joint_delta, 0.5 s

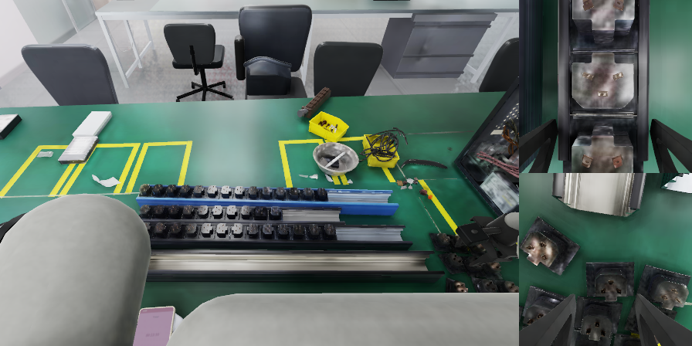R joints 6 79 -6 -85 -9 -31 -64, 364 -465 66, -3 26 -96, 99 14 1, 49. L joints 5 64 4 -65 -6 -42 -77, 352 479 49, 0 -44 -90, -100 0 0, 76. Torso joints 698. Base. Camera 62 60 670, 70 0 -72, 0 -100 0

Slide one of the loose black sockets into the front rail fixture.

R494481504510483496494501 L503503498489499508501459
